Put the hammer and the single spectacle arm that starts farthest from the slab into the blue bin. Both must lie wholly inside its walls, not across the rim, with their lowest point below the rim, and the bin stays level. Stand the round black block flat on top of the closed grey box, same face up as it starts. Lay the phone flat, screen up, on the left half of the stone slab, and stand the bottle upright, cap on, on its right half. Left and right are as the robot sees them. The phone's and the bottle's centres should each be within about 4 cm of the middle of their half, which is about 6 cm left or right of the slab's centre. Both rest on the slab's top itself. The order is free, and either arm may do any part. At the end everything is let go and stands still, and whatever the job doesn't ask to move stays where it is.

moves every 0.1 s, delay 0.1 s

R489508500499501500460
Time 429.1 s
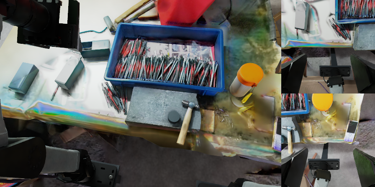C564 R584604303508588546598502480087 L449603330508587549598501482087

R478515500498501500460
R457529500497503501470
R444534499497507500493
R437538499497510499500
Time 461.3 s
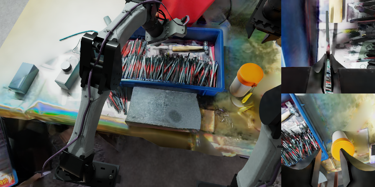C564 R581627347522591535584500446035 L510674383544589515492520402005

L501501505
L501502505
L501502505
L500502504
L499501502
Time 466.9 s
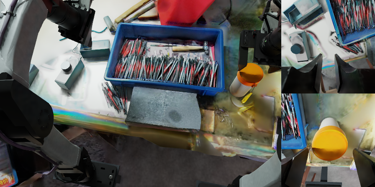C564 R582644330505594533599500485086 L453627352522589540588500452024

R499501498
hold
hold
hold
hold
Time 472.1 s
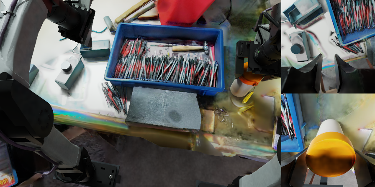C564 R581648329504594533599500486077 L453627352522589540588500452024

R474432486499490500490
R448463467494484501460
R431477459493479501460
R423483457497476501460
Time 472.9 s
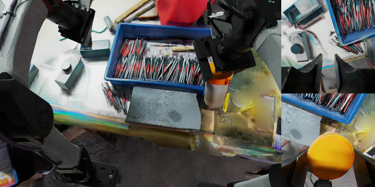C564 R545630316491595529596500527076 L453627352522589540588500452024

R447506478504489502490
R464511489506494502490
R475513498507498502490
R488509505508501502490
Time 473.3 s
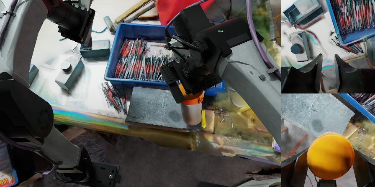C564 R528637306486597522589502545076 L453627352522589540588500452024

R495504510509503503490
R498497512509503503490
R498497512508503502490
R497497513507503502490
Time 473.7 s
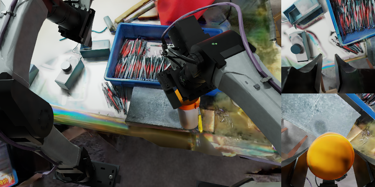C564 R527640305486596524589502545076 L453627352522589540588500452024

R497497513507503502490
R497497513507503502490
R497497513507503502490
R497497513507503502490
R497497513507503501490
R497491513507503502490
R497486513507503501490
R497484514510503503490
R498481514513503505490
R498482513519503507490
R500482511523503510490
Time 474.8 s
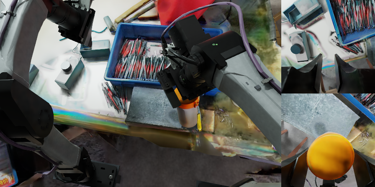C564 R526639306484595527589502545076 L453627352522589540588500452024

R500484510525503511490
R499486515526503511490
R496489518523503510490
R495491520520503509490
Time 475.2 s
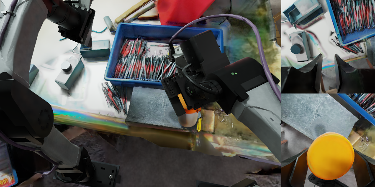C564 R528639303477588542589501546076 L453627352522589540588500452024

R495491521515503507490
R496491519511503505490
R497491516509503504490
R498491514507503503490
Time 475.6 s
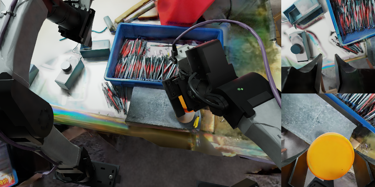C564 R527639305473582550589501546076 L453627352522589540588500452024

R499491512506503503490
R499491511506503502490
R500491510505503502490
R500491508505502502490
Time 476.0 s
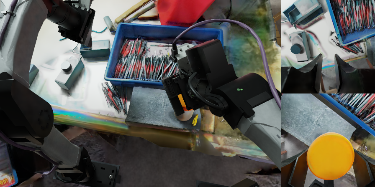C564 R526639307473581552589501545076 L453627352522589540588500452024

R500493506503502501490
R500494503
R500495501
R500495501
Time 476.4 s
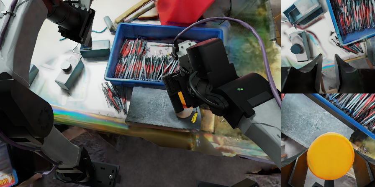C564 R526638308473579555590500543076 L453627352522589540588500452024

R499495501
R499496501
R499496501
R499496501
R499496501
R499496500
R500498500
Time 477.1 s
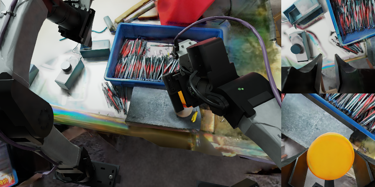C564 R526638309473579555590500543076 L453627352522589540588500452024

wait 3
R500503499
R500506499
R500509499
R500513499500499500490
R500516498
R501519497
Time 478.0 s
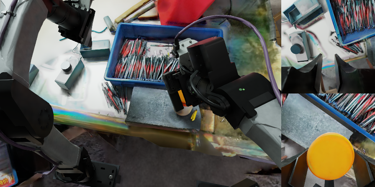C564 R526637309473578557590500543076 L453627352522589540588500452024

R501519498
R500517499
R500514499
R500513498
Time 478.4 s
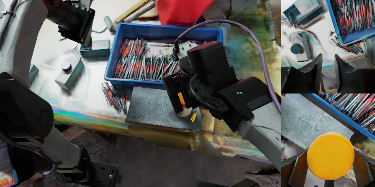C564 R526640309473578557590500543076 L453627352522589540588500452024

R501513497
R501513497
R501513497
R501513496
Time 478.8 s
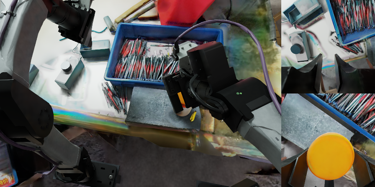C564 R526640309472577557590500543076 L453627352522589540588500452024

R500500500500500500490
hold
hold
hold
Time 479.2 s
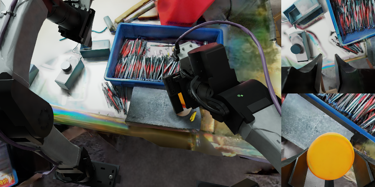C564 R526639309472576558590500543076 L453627352522589540588500452024

R500500500500500500514
R500500500500500500512
R500500500500500500511
hold
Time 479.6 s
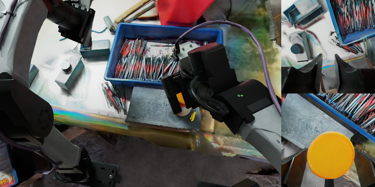C564 R526639309472576558590500543085 L453627352522589540588500452024

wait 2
R500488500
R500476500
R507463498499501499500
R515457494497503499500
R541474484493507497500
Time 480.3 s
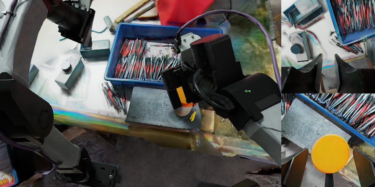C564 R526630311471573562591500542086 L453627352522589540588500452024

R561493475489510496500
R575510466486512495500
R575512462487511497500
R572517461486511498500
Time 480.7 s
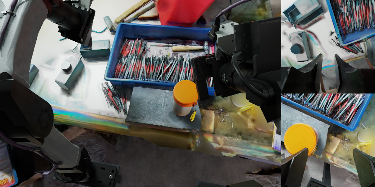C564 R547625309486577563597499524086 L453627352522589540588500452024

R569524461484512499500
R566527462483512501500
R564527463484512502500
R561533466484512504500
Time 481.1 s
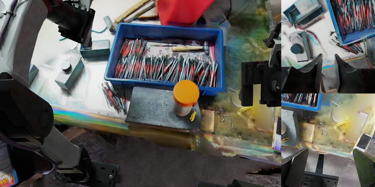C564 R575628300503583556600497500086 L453627352522589540588500452024

R558539469484512505500
R551550473485512507500
R546557477487512507500
R536565485491511506500
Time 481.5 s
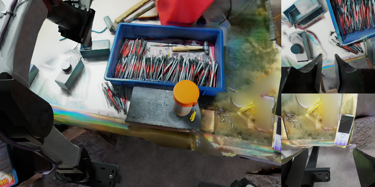C564 R597640290511590541598498478086 L453627352522589540588500452024

R531569491494510504500
R521564497496508502500
R515558500497507500500
R509541503499504498500
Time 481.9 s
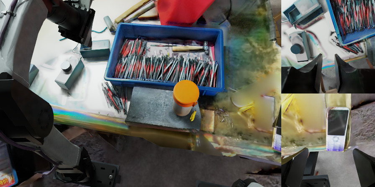C564 R605661286509594532594502467086 L453627352522589540588500452024

R506530502500504498500
R504517501501503499500
R501511500
R498508497
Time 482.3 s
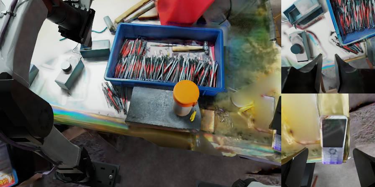C564 R608669287512594533594500466086 L453627352522589540588500452024

R496508495498502503500
R494508493497502503500
R493508493497502504500
R494507493497502503500
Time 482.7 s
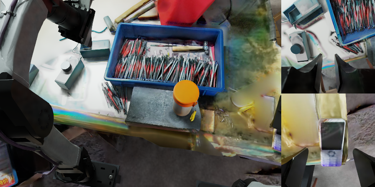C564 R608670288513593534594499465086 L453627352522589540588500452024

R496505495498501502500
R497502496
R498501497
R499500498
